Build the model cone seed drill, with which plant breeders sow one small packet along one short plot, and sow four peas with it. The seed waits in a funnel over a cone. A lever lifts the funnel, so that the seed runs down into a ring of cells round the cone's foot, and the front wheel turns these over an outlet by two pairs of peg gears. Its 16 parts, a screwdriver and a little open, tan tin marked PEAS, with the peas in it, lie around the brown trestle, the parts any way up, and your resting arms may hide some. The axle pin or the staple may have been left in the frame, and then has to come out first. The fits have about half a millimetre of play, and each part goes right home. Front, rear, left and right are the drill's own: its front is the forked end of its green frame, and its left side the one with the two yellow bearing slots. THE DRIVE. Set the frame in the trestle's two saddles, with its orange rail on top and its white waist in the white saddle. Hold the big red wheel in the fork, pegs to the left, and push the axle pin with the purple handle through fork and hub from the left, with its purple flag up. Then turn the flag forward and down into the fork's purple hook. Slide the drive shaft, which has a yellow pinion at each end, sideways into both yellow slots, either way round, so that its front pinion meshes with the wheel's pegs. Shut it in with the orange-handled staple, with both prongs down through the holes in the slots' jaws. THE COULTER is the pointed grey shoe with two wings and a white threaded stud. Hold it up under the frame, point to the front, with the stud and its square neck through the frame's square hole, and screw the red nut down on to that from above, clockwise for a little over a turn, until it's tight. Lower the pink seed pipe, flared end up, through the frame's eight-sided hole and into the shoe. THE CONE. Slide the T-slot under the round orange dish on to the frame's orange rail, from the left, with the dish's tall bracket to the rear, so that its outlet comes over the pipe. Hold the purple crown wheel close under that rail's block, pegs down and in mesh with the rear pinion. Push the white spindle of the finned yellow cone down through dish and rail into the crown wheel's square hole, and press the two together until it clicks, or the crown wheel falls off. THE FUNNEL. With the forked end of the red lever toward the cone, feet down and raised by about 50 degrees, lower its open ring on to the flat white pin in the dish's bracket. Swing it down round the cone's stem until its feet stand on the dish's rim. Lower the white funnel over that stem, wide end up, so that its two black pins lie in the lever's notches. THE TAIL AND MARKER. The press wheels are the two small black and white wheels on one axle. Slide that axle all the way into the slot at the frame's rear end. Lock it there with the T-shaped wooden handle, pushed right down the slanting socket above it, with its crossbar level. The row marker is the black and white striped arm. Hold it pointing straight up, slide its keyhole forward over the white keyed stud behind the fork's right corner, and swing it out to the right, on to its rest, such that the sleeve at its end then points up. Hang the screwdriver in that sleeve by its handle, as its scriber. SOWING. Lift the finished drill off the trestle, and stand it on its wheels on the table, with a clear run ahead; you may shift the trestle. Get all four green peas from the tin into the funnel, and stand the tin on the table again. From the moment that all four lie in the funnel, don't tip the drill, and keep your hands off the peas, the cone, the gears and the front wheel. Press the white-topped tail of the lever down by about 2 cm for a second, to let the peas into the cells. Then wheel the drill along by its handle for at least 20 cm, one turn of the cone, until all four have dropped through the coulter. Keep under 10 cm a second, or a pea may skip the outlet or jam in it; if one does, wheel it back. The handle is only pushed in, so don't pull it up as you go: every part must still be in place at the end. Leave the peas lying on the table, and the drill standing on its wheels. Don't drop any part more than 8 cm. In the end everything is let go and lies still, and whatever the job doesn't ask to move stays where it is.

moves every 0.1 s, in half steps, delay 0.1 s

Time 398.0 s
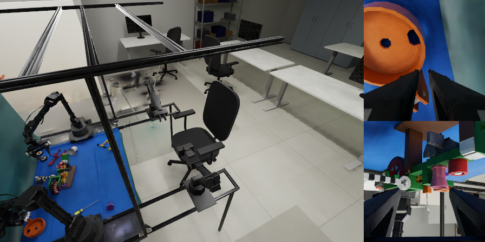C539 R259752448559567454559503581049 L271777349500600502401500484004

L497492496
L498494495
L498494495
L500494496
L500496496
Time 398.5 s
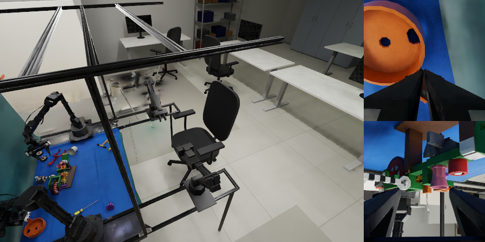C539 R259752448559567454559503581049 L271777350499600503401500484000

L498496495
L500498496
L500498496
L500498496
L500498496
L500498496
L500498496
L500498496
L500498496
L500498496
L500498496
L500498496497498501522
L500498496497498501522
L500498496500498500515
L500498496
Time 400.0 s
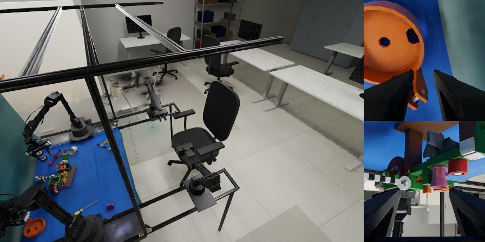C539 R259752448559567454559503581049 L271777350499600503401499484021

hold
L500498496
L500500496
L507482494499500497500
L515464496501500494500
L511448501
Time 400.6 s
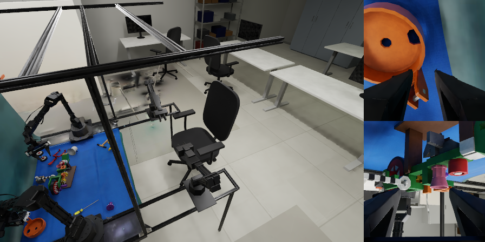C539 R259752448559567454559503581049 L272775348499600503401499483021

L505442509
L496446514501504503500
L491452515502504505500
L492472516
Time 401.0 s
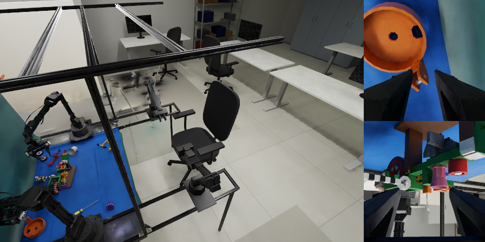C539 R259752448559567454559503581049 L272765347499600503402499482021

L493486514
L496496514
L496498514
L496498514
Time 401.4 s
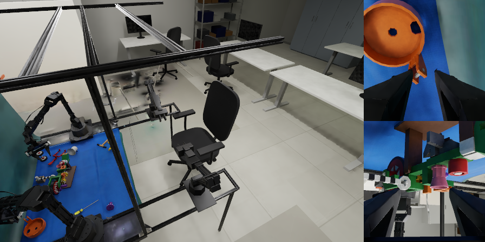C539 R259752448559567454559503581049 L272763347498600503402499482021

L496498514
L497498512
L498500510
L499502506
L500504504
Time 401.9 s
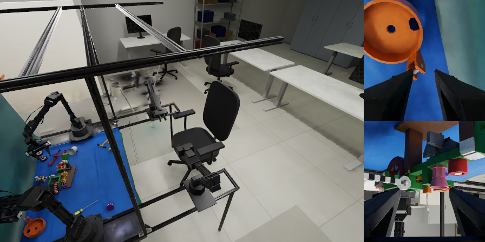C539 R259752448559567454559503581049 L271762348497600503402498483021

L502504501
L502504501
L502504501
L502504501
L502504501
L502504501
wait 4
L514502504500502504500
L528502507499502511500
L527522499499500506500
